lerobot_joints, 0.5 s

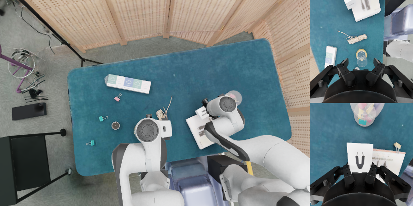R joints 14 4 7 -147 -3 151 42, 418 -92 91, 0 -2 -100, -89 -45 1, 55. L joints 0 -40 0 -154 -1 112 44, 327 251 294, -2 -1 -100, -100 -3 2, 85. Camera 351 231 1181, 12 -1 -99, -6 -100 0
{"right_j1.pos": 13.9, "right_j2.pos": 3.9, "right_j3.pos": 6.7, "right_j4.pos": -147.3, "right_j5.pos": -3.3, "right_j6.pos": 150.6, "right_j7.pos": 42.0, "right_grip.pos": 65, "left_j1.pos": 0.4, "left_j2.pos": -40.1, "left_j3.pos": -0.1, "left_j4.pos": -153.6, "left_j5.pos": -0.6, "left_j6.pos": 112.4, "left_j7.pos": 44.0, "left_grip.pos": 100}

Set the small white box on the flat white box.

{"right_j1.pos": 16.6, "right_j2.pos": -7.1, "right_j3.pos": 8.8, "right_j4.pos": -160.4, "right_j5.pos": 2.3, "right_j6.pos": 153.1, "right_j7.pos": 46.5, "right_grip.pos": 17, "left_j1.pos": 0.4, "left_j2.pos": -40.1, "left_j3.pos": -0.1, "left_j4.pos": -153.6, "left_j5.pos": -0.6, "left_j6.pos": 112.4, "left_j7.pos": 44.0, "left_grip.pos": 100}
